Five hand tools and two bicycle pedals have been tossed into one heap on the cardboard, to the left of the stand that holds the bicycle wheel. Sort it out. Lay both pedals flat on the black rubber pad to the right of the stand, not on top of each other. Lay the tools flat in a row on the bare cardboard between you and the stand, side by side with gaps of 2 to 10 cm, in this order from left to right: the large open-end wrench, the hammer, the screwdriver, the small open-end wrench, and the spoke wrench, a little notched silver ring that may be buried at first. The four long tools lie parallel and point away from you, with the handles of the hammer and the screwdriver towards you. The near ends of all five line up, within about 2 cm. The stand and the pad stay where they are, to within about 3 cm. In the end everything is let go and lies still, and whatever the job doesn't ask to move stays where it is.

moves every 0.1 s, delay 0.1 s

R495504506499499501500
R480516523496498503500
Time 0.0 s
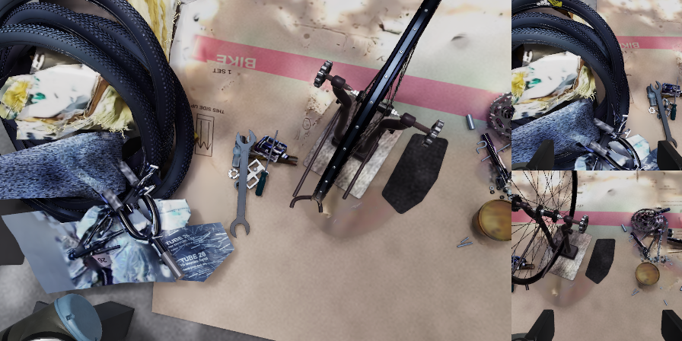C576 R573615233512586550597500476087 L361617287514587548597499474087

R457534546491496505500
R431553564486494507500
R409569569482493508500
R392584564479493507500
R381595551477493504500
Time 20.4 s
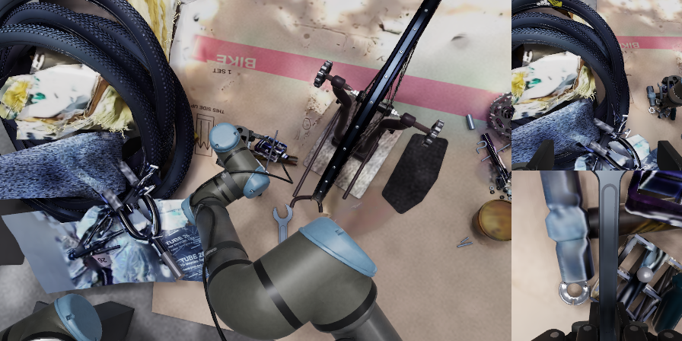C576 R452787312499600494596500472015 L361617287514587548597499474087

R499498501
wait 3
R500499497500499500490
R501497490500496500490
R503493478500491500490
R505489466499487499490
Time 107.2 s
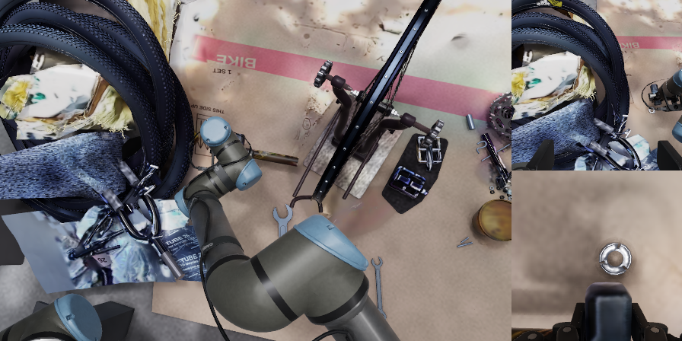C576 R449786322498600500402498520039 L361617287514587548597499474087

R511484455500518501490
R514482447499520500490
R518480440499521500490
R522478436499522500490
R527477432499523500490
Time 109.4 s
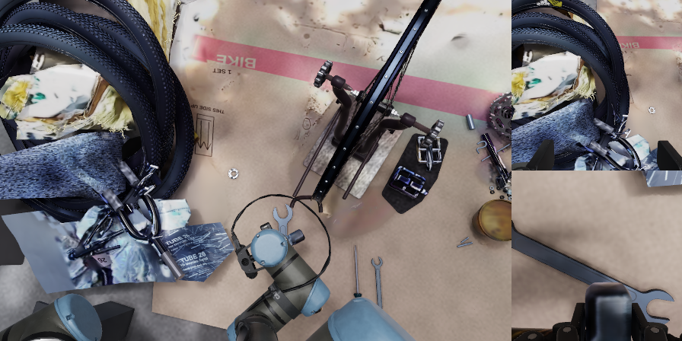C576 R486769251498600500460499592039 L361617287514587548597499474087

R576566484499535498490
R555546484499525499490
R527522490499512499490
R508506496500503500490
R501501498
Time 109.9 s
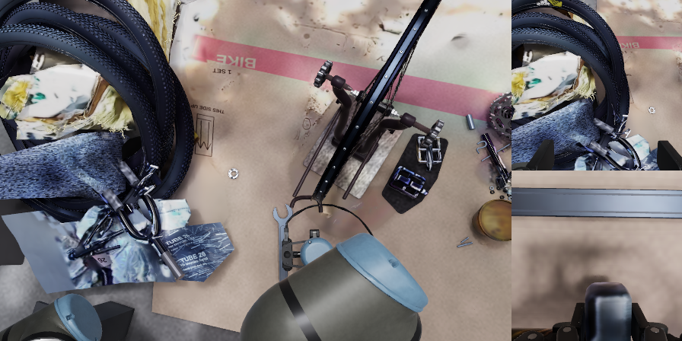C576 R511790247500600500498500600039 L361617287514587548597499474087

R501501498
R501502498
R501502498
R501501498
hold
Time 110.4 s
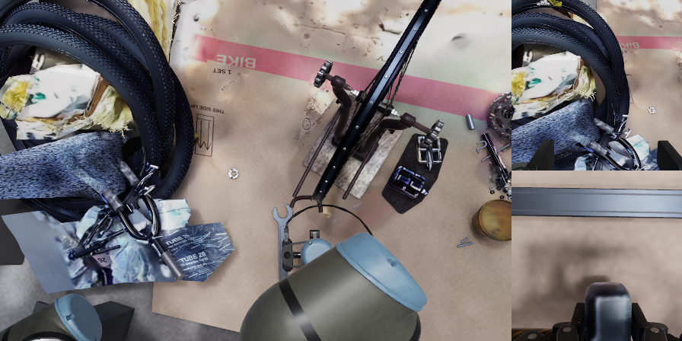C576 R511790247499600500498500600039 L361617287514587548597499474087

hold
hold
hold
R500506500
R500512500
R500517500
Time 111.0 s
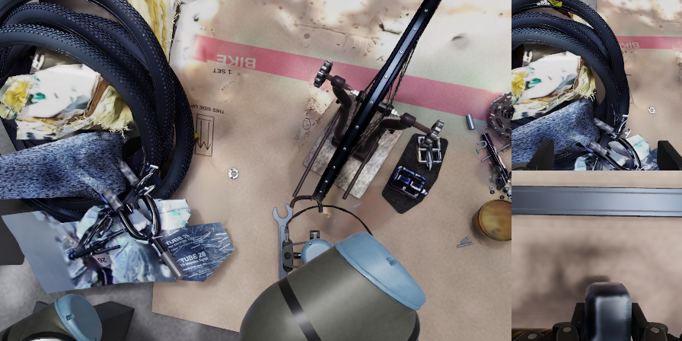C576 R511791246500600500498500600039 L361617287514587548597499474087

R499516501
R499513501
R499509501
R500508500
R500506500
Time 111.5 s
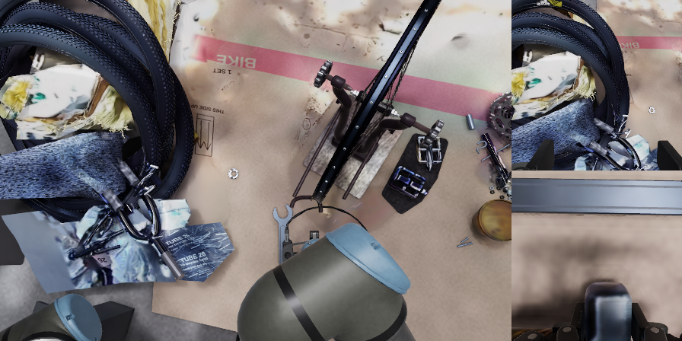C576 R511797247500600500498500600039 L361617287514587548597499474087

R500505500
R500502501499500500522
R500501501499500500522
R500500500500500500522
R499499501501500500514
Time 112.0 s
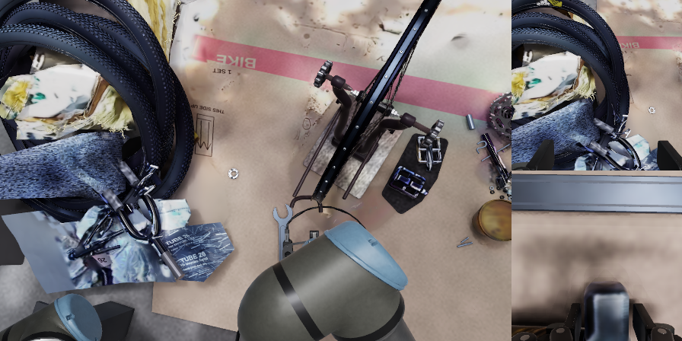C576 R511799246500600499498501600053 L361617287514587548597499474087

hold
hold
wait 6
R499498500
R497496500
R497490500500500500512
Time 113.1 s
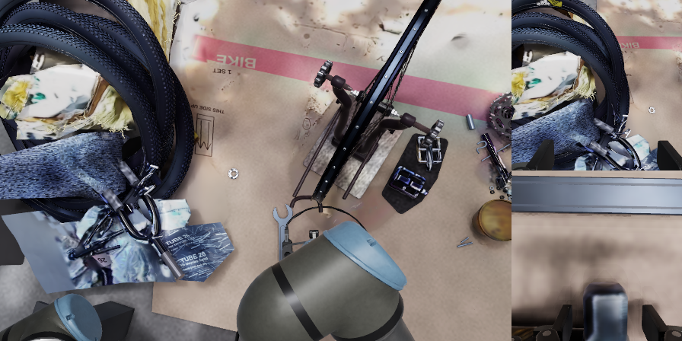C576 R510798247500600500498500600061 L361617287514587548597499474087

R499486499499500500512
R500483499499500500511
R500484499
R500484500
R500484500
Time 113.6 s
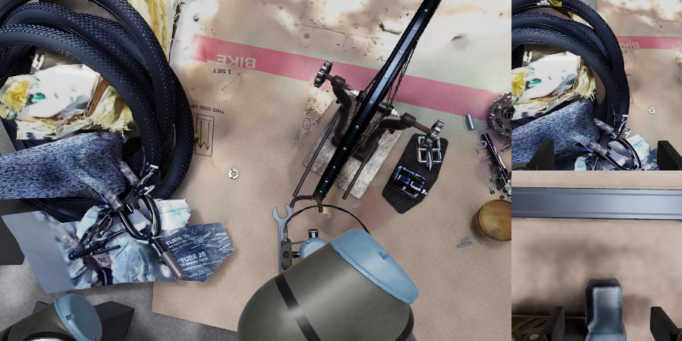C576 R510792247500600500498500600073 L361617287514587548597499474087

R500489499
R500495499
hold
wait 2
R481493506500495500500
R438476517500485500500
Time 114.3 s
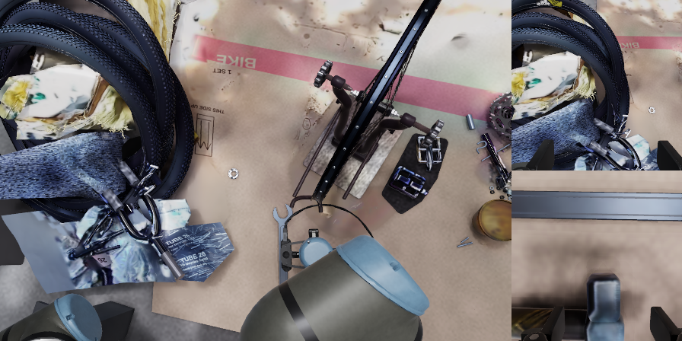C576 R510788247500600499497501600073 L361617287514587548597499474087

R398457522501476500500
R403457515501478500500
R448475505500489500500
R487494500
hold
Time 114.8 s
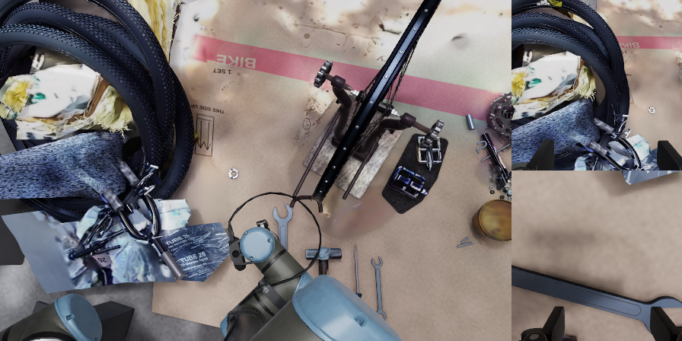C576 R478775253500600500473500596073 L361617287514587548597499474087

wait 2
R498501503
R491505513
R482510527
R473515541500501499500
R467517552
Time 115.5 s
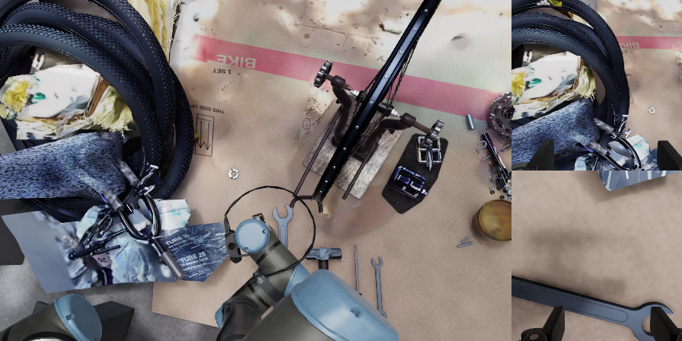C576 R474777259500600500473500596073 L361617287514587548597499474087

R463518560501502498500
R462518564501502498500
R462517566501503498500
R464515565
R468513562500502499500
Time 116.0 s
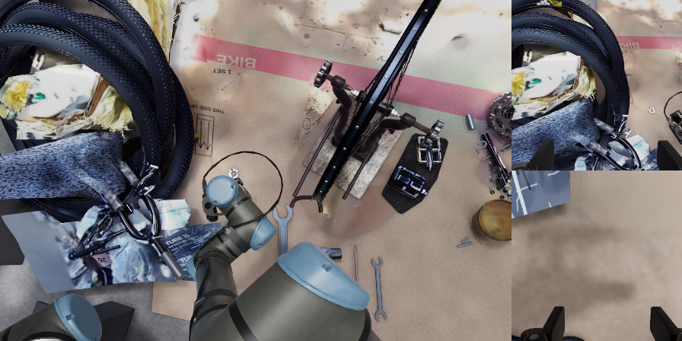C576 R456784287502600501476500597073 L361617287514587548597499474087

R473510556500502499500
R479508549
R484506540500502498500
R489505530
R494503518
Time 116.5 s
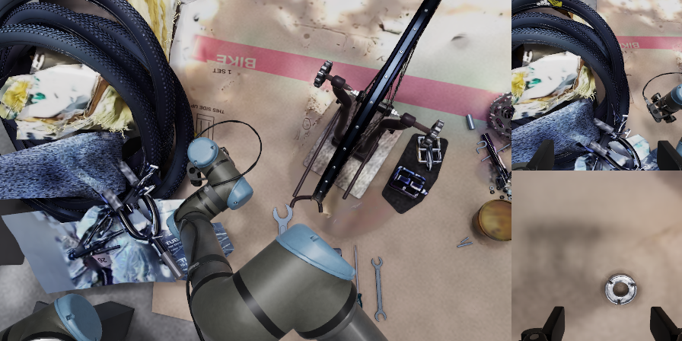C576 R444787311503600501479500598073 L361617287514587548597499474087

R499503507
R501502501
R501502499
R501502499
R501502499
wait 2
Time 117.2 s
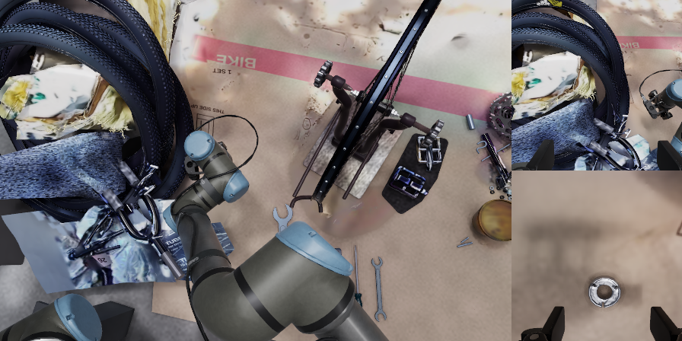C576 R443788314504600501480500598073 L361617287514587548597499474087

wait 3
R501502501499501505500
R503505501498501511500
R505507501497501514500
R505507500498501514500
R502510500499500509500
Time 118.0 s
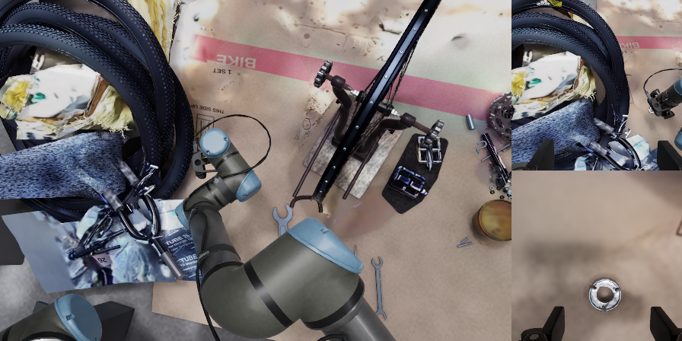C576 R445790314491600499481500598073 L361617287514587548597499474087

R500513500499500504500
R497516500
R497515500
R497516500
R497510500
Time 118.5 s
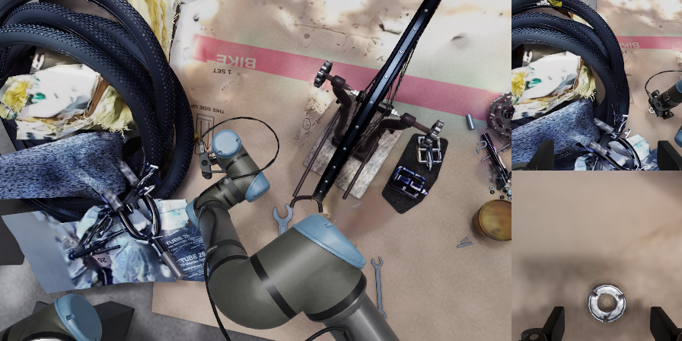C576 R445796314486599497481500598073 L361617287514587548597499474087

R497507500
R498505500
R498506500
R498505501
R498503501501500500460
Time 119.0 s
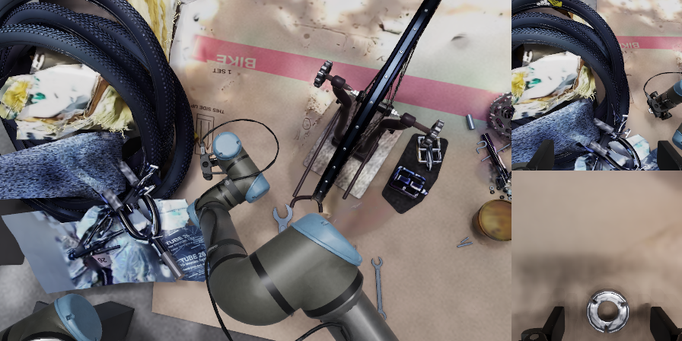C576 R444800314486599497481500598073 L361617287514587548597499474087

R498501501501500500460
R499499500500500500460
R499499500500500500460
R499499500500500500462
R500499501500500500463
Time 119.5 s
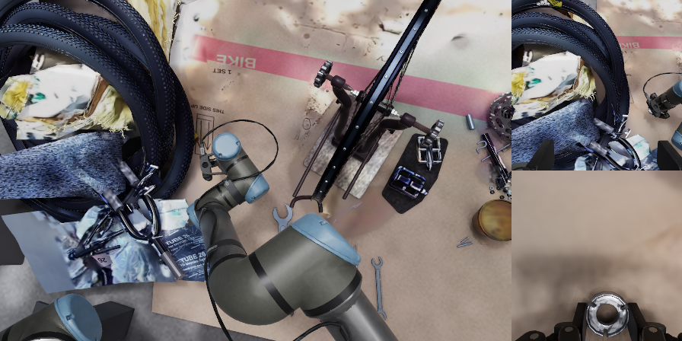C576 R444801314486599498481499598037 L361617287514587548597499474087

R500499500500500500463
R500499500500500501463
hold
hold
hold
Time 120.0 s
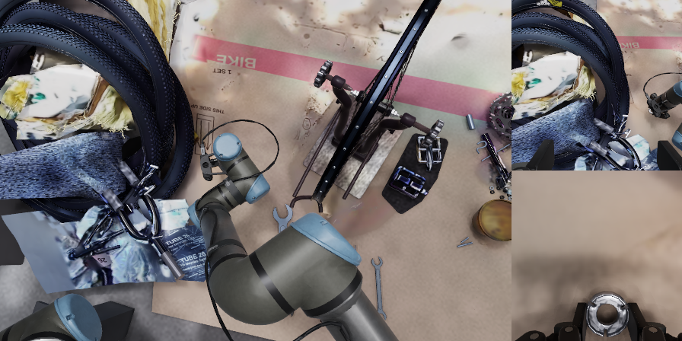C576 R444801314486599498481499598037 L361617287514587548597499474087

hold
R500495501
R500491500
R500486500
R500485500
R500483500
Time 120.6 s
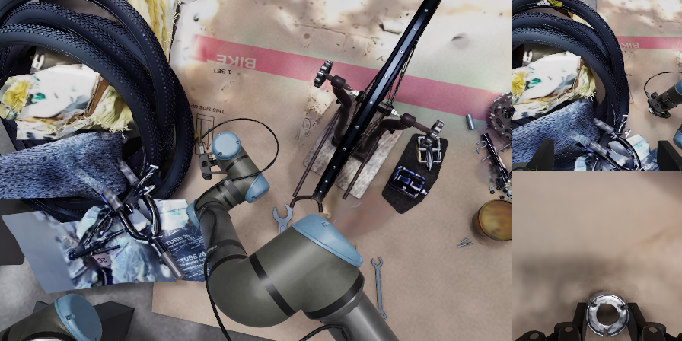C576 R444797314485599498481499598037 L361617287514587548597499474087

R500484500
R500483500
R500484500
R500490499
R500496499
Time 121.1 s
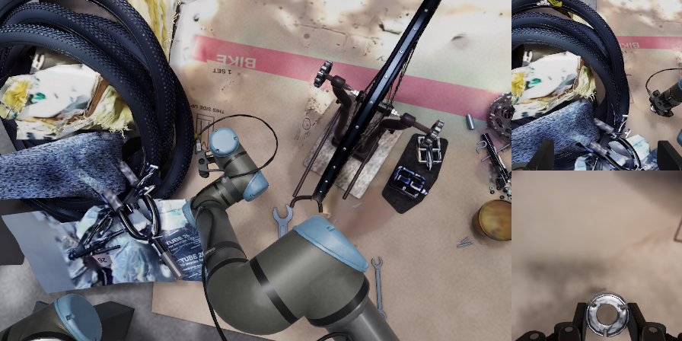C576 R444790314485599498481499598037 L361617287514587548597499474087

hold
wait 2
R500498498
R502492492500498500490
R505482483500495500490
R508473472500492500490
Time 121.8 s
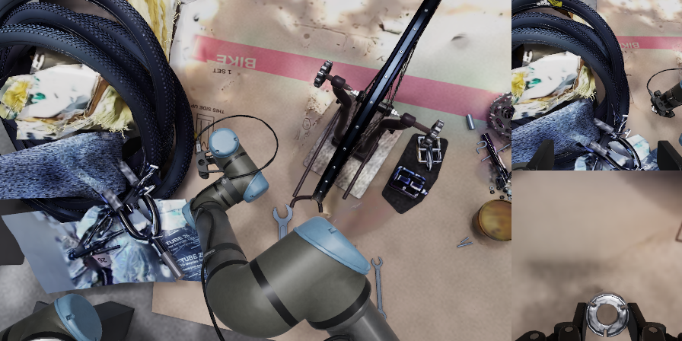C576 R444788312486599498479499598037 L361617287514587548597499474087

R512465462500490500490
R516460453499488500490
R521456445499487500490
R526455437499486500490
R532455431500485501490
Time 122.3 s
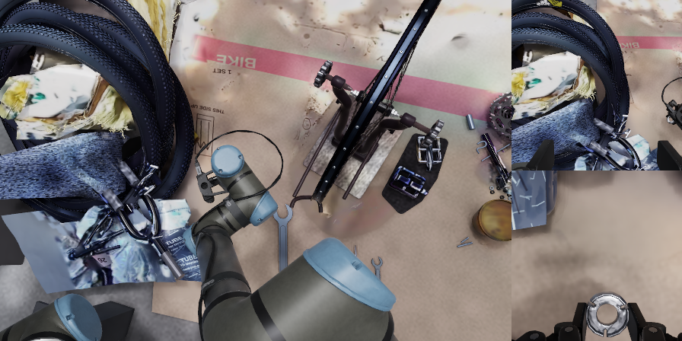C576 R452771292487599494463501593037 L361617287514587548597499474087

R536456426500484501490
R540459424499485501490
R542463424499485501490
R544469427499486501490
R542474431500487501490
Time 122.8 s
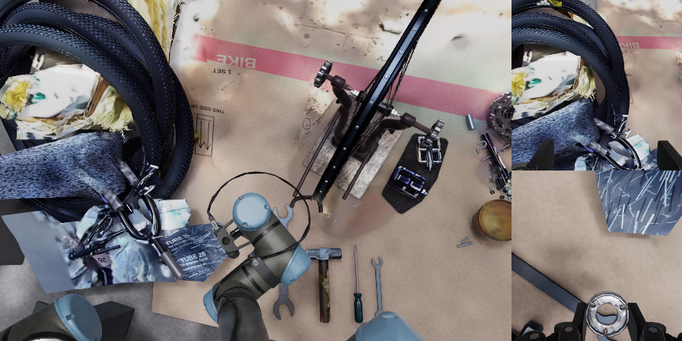C576 R470752258488599490442501581037 L361617287514587548597499474087

R539479438500489501490
R533484448500491501490
R526489461499493500490
R516494477499496500490
R507498490
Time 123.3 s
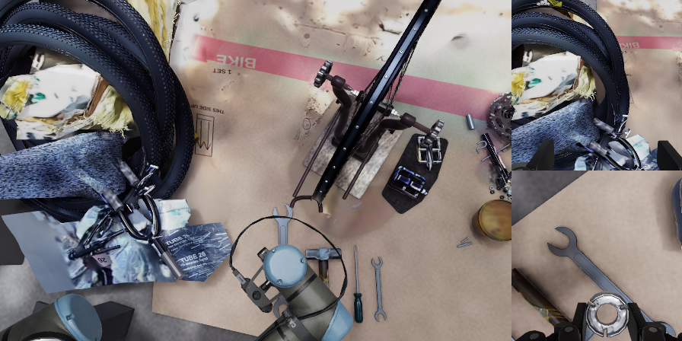C576 R486744234488599488430501571037 L361617287514587548597499474087

R501500497
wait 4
R505503502500501500490
R517512507500505500490
R537524513500510500490
R557537516500516500490
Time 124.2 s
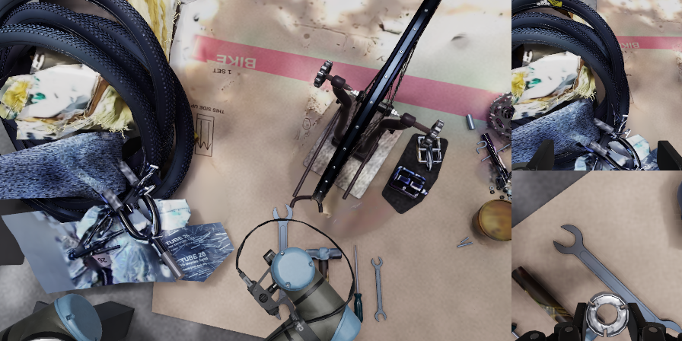C576 R491746234488598488432501573037 L361617287514587548597499474087

R575545514500521500490
R589552507500525500490
R600555496500528500490
R604556482499530500490
R603554467499530500490
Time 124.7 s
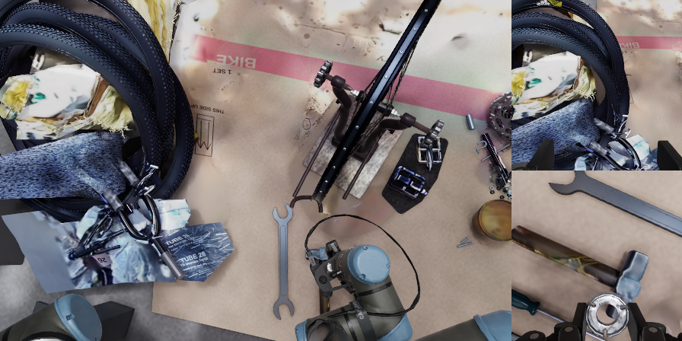C576 R528767237484598494463500593037 L361617287514587548597499474087

R596550454499530500490
R586545443500529500490
R572539438500527500490
R556532437499524500490
R541525444499520500490
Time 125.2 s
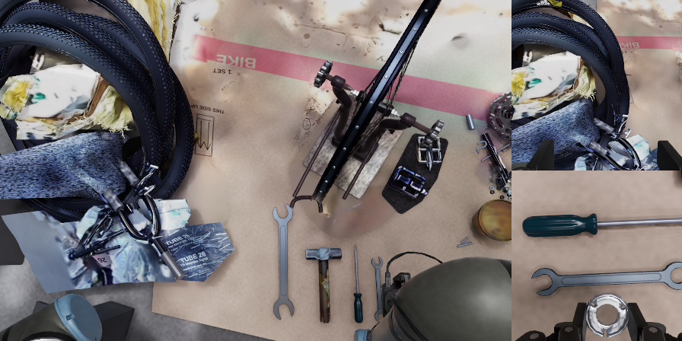C576 R568788215483598501508500600037 L361617287514587548597499474087

R527518455499515500490
R516511472500509500490
R506505487500504500490
R501501496
R499501498
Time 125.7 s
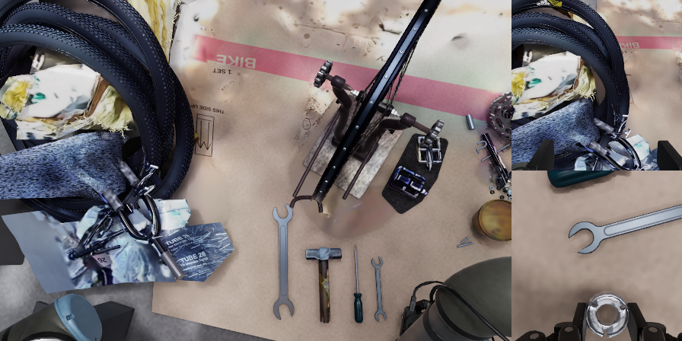C576 R578794201483598504526500597037 L361617287514587548597499474087

hold
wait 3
R500505500
R501509500
R501511500
R500507500
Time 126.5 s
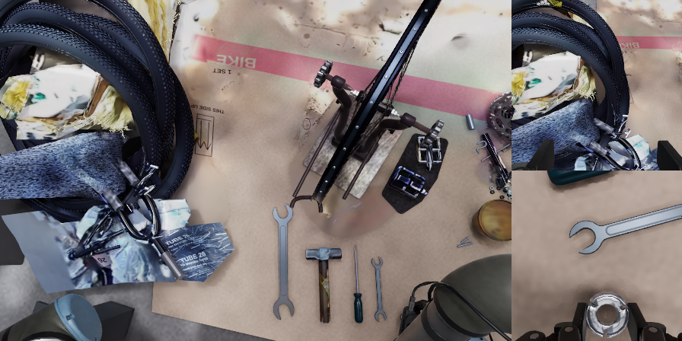C576 R578796200483598504526501597037 L361617287514587548597499474087

R500506500
R500507500
R500507500
R500505499
R500502500500500500522
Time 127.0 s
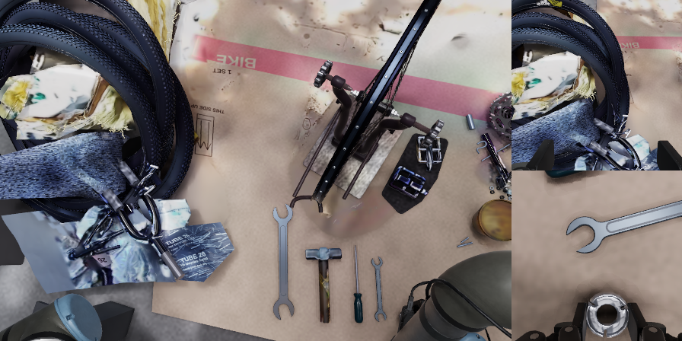C576 R578799200483598504526501597037 L361617287514587548597499474087

R500501500500500500522
R500500500500500500522
R500500500500500500514
hold
hold
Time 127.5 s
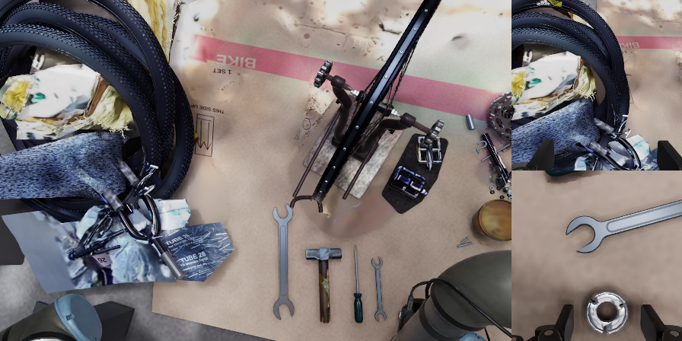C576 R578799200483598504526500597059 L361617287514587548597499474087

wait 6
R500498500
R500496500
R501490500500500500529
R501486500500500500529
R501483500500500500527
R501486500500500500514
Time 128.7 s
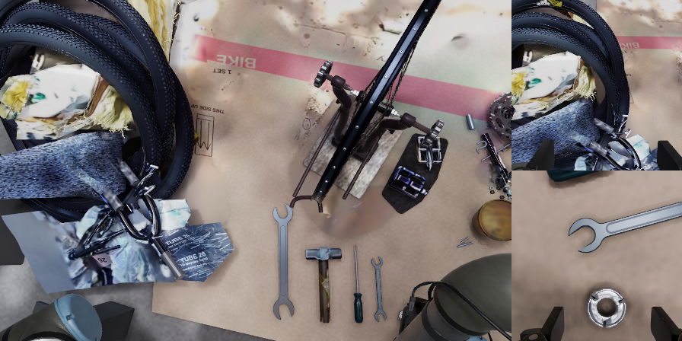C576 R578796200483598504526501597080 L361617287514587548597499474087

R501492500
R501497500
hold
hold
R501496501
R506486504
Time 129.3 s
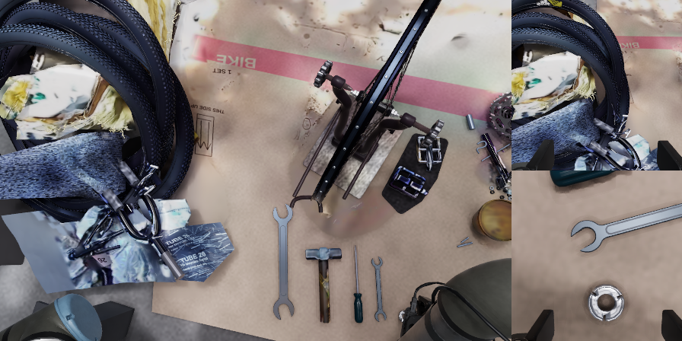C576 R578793200483598504526501597088 L361617287514587548597499474087

R512472506
R517460507
R519453503
R518451500
R516453496
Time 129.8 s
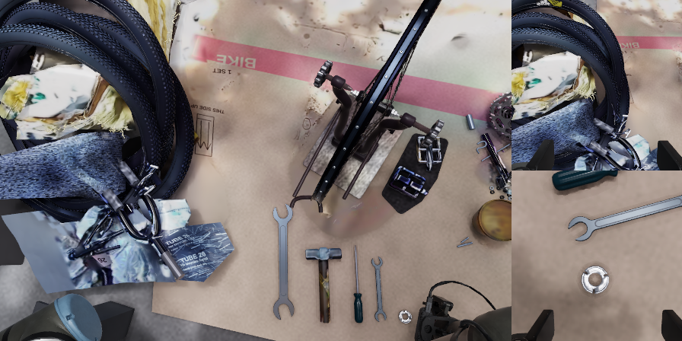C576 R584778202483598504526501597088 L361617287514587548597499474087

R512462494
R508475494
R503489497
R501497499
hold
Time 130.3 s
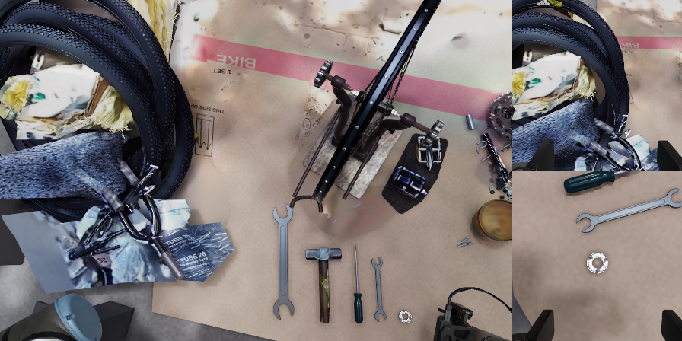C576 R588766200483598504526501597088 L361617287514587548597499474087

hold
hold
hold
hold
hold
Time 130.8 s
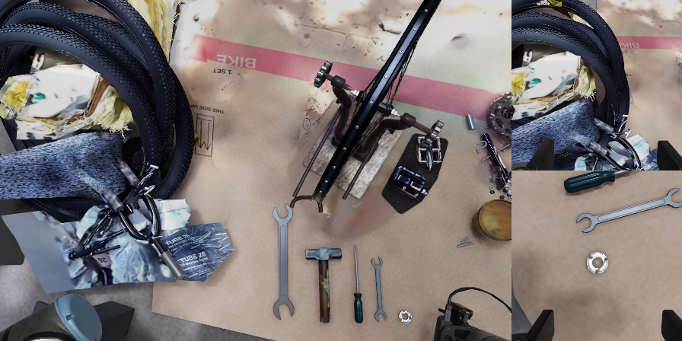C576 R588766200483598504526501597088 L361617287514587548597499474087

hold
hold
hold
hold
hold
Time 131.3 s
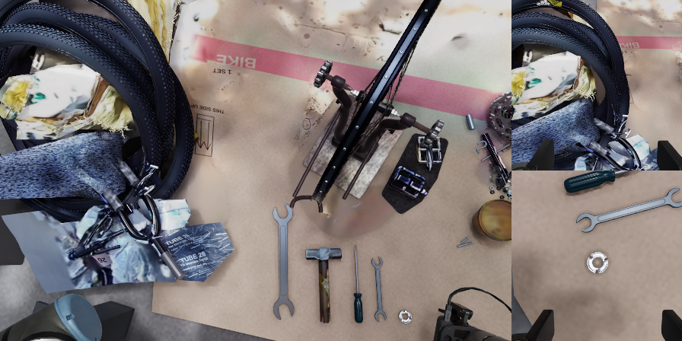C576 R588766200483598504526501597088 L361617287514587548597499474087

hold
hold
